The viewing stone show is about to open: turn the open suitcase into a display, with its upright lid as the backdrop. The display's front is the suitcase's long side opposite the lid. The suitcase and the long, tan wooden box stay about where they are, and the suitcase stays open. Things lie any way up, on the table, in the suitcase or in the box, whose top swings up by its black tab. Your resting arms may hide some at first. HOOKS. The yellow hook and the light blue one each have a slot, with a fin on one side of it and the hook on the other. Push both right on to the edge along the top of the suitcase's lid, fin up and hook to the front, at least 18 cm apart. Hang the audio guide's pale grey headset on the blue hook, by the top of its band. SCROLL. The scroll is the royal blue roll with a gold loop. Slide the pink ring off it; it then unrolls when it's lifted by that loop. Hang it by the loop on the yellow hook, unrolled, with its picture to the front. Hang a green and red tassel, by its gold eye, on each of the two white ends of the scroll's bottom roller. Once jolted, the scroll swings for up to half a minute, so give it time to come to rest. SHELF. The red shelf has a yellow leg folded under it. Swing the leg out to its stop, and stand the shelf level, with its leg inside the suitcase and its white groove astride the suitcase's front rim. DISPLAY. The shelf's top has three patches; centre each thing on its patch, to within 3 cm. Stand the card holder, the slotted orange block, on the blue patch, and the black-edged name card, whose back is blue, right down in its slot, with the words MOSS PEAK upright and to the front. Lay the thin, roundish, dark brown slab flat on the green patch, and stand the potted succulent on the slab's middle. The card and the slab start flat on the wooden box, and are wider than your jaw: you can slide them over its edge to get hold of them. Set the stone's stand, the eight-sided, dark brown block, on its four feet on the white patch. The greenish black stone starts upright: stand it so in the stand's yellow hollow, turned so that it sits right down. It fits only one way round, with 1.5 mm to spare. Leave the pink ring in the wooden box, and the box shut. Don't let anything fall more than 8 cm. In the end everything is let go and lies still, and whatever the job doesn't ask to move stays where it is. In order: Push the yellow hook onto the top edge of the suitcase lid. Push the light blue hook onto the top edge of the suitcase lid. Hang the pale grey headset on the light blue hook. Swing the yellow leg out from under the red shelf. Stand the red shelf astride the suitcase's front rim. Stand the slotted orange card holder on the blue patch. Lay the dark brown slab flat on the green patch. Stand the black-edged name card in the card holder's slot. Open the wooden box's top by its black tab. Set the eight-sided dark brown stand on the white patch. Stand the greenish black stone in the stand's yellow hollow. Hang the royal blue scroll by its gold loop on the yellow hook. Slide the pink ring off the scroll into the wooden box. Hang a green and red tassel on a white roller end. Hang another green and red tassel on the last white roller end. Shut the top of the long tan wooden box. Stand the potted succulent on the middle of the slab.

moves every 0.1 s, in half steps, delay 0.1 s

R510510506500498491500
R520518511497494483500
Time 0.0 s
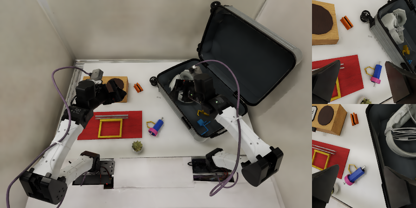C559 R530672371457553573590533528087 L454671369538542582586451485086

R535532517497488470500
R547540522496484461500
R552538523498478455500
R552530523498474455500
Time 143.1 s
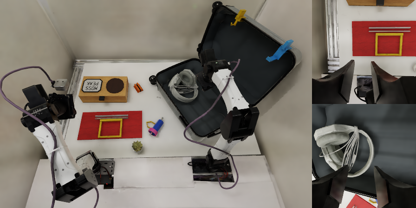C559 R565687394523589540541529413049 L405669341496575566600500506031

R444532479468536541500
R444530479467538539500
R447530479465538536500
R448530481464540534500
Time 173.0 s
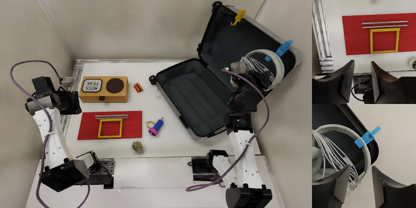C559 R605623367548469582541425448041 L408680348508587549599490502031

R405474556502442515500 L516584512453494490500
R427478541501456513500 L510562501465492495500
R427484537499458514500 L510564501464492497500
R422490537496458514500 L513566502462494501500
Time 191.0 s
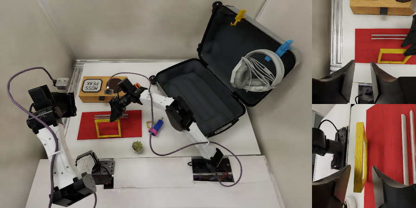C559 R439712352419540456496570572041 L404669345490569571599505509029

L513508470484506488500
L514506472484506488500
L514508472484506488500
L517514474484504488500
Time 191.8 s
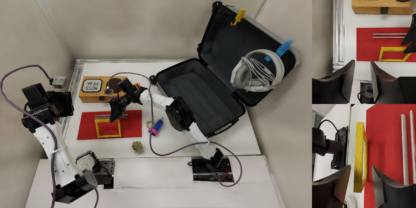C559 R439712352419540456496570572041 L403666344491570571600504508029

L518520478487504489500
L512516481489502493500
L508510486493500495500
L505504493
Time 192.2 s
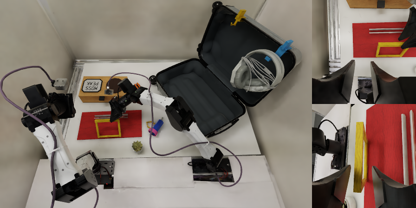C559 R440712352419540456496570571041 L405669341495574567600501506029

hold
hold
hold
hold
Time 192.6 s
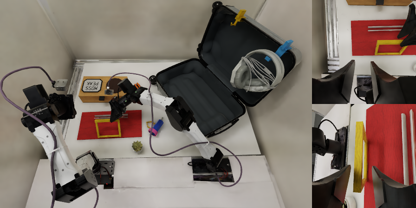C559 R440712352419540457496570571041 L406669341496575566600500506029

R494498497507500501500
R489496493515500503500
R481496488521500504500
R473496481525498504500
R464486481523498508500
R463478487522498511500
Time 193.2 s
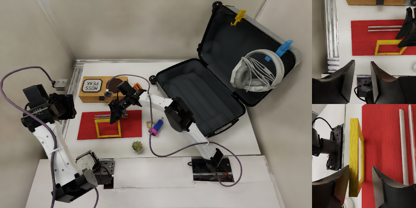C559 R438716350421545459498566575041 L406669341496575566600500506029

R468476495518498511500
R469478502515500510500
R470478503513500511500
R466480501511500512500
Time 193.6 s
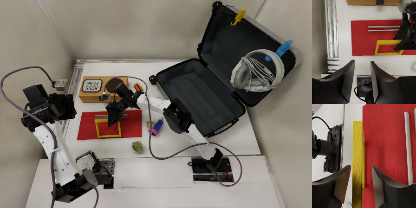C559 R436716348420546460498564577041 L406669341496575566600500506029

R464482497510498510500
R467484498508498509500
R473486501507500508500
R480488502506500506500
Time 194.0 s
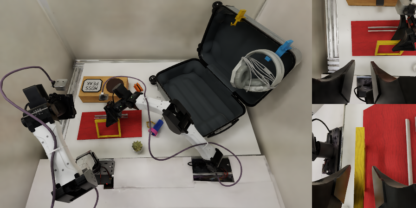C559 R434716347420545460496562578041 L406669341496575567600500506029

R483486503506500506500
R483486503506500506500
R483486503506500506500
R485486502506500506500
R487490501503500505500
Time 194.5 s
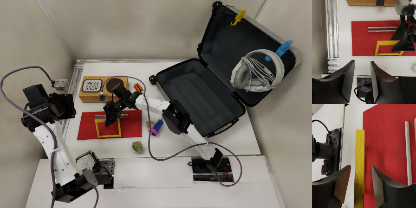C559 R432715348419545462496561579041 L405669341495574567600500507029

R494494501
R497498502
hold
R501502502500500500460
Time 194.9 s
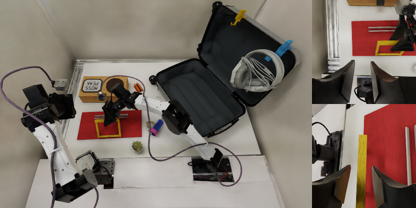C559 R431714348419544462495560580041 L405669341495575566600500507029

R501500502500500500460
R501500502500500500472
R501500502500500500486
R503500501500500500486
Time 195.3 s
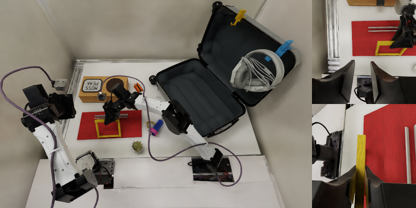C559 R431714348418544462495560580014 L405669341495575566600500507029

R503500501500500500486
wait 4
R502496495509500500490
R503492489517500502490
R504488479531500501490
R504484470545500502490
R505480460555500503490
R506482458558500501490
R506482458558500501490
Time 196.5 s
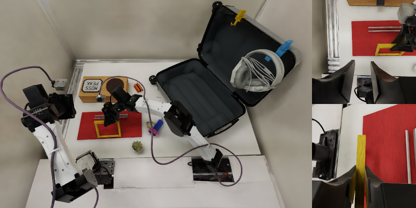C559 R431712344417549472495543590014 L405669341495575566600500507029

R505482460557500502490
R506476462557500502490
R508470466557500502490
R507456471558500501490
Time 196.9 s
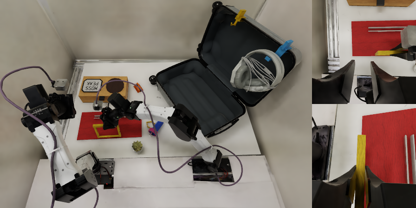C559 R431710339417553484494520598014 L405669341495575566600500507029

R508442477559500503490
R507420484560502505490
R511398491561502507490
R510402501548502507490
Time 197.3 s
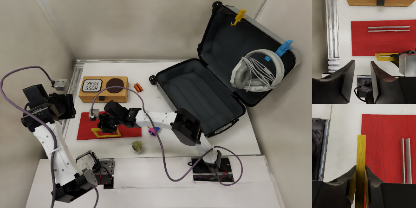C559 R431708334418557496493496600014 L405669341495575566600500507029

R512412509534502508490
R511430515524502510490
R505432518519502512490
R502426515518502515490
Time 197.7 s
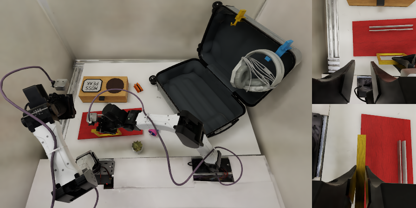C559 R433707333420560500492489599014 L405669341495575566600500507029

R501426513516502516490
R500428512516500516490
R496432509513500515490
R492446507510500513490
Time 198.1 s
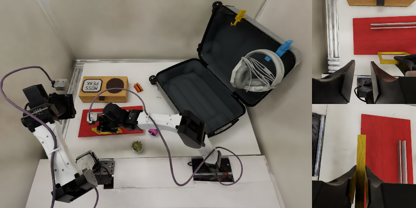C559 R434701334418557504493484598014 L405669341495575566600500507029

R490470503505500509490
R489494501
R490504499
R490504499
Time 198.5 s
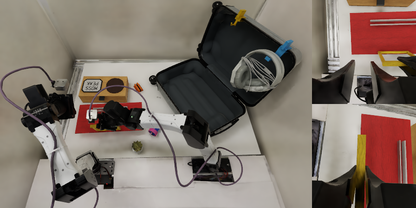C559 R434697335416555505494481598014 L405669341495575566600500507029

R490504499
R493506499
R495506498
R495508498
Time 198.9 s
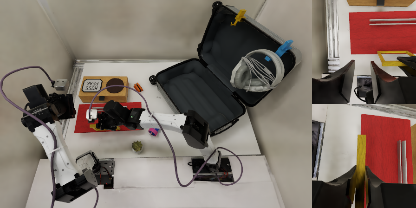C559 R433696335416554506494480598014 L405669341495575566600500507029

R495508498
R496508498
R496508498
R496508498
R496508498
R497504499
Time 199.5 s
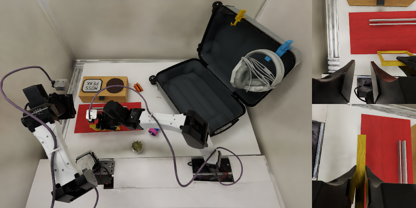C559 R433697335416554505494481598014 L405669341495575566600500507029

hold
R499494498
R499494498
hold
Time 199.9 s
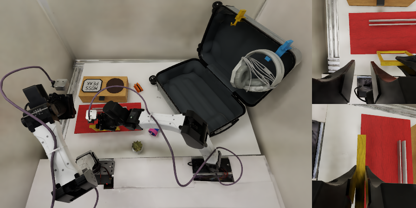C559 R432698335416554505494481598014 L405669341495575566600500507029

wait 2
R504486500 L514502508499508494500
R504474500500498500490 L528504516499514487500
R523456501507494496490 L549504530498524476505
R543444503511490491490 L566504539497530467505
R575446499516484484490 L573500539496532461507
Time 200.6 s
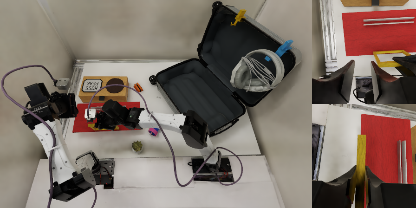C559 R432695335416554505493480598014 L409670344505576565600494498034

R599440497519482480490 L575496536495532459500
R596434494517482486490 L566492523497524467500
R604436496515484487490 L568488519499524466500
R613458496512486481490 L570488518496524465500
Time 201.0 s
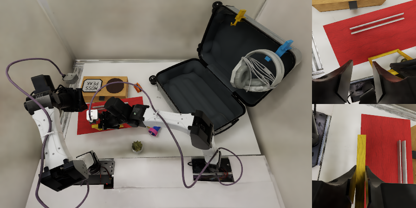C559 R440685333418557502484474595014 L417672350525576560597479486037

R607490494507490475490 L562488516496522468500
R616508490501490469490 L564490516494522465507
R622514484497490470490 L568488514493524463507
R613518484496490472490 L564486512495522466505
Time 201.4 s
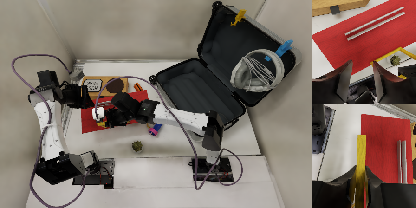C559 R450680331421562500478472593014 L425672354541574554591467477043

R619508479494490473490 L567486513493522463500
R620498476493490476490 L570486511492524461500
R608502476494490478490 L564482507494520465500
R616502469493488479490 L567482508491522464507
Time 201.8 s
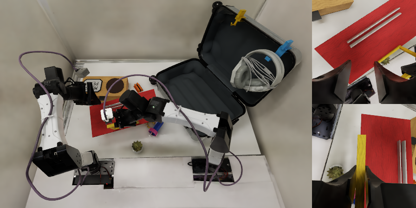C559 R462677329425566496473476593014 L433673358556569546583454469044

R618504465493486479490 L571480508490522462507
R609512468491488480490 L564478507491520464505
R613510464489484481490 L566482506488522463500
R613508459491482484490 L566480504487522461500
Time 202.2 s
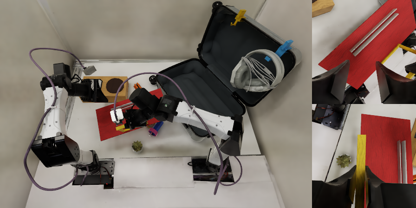C559 R473673325427568491468478592014 L441673360568564536573442464050

R604512460491482484490 L559478503489520465500
R608510455491478489490 L564478500487520461507
R610506454492474493490 L568476498485522460507
R601514459492476493490 L561474498486518462505
